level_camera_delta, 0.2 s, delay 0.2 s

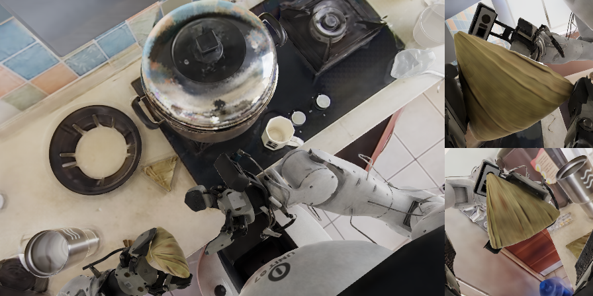R -55 573 -35, -91 -12 -39, -36 65 67, 120. L -93 583 -93, 80 -41 43, 58 35 -73, 97. Camera 870, 0 98 19, 100 0 0

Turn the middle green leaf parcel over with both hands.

R497499497499500500500 L499497500502501500494
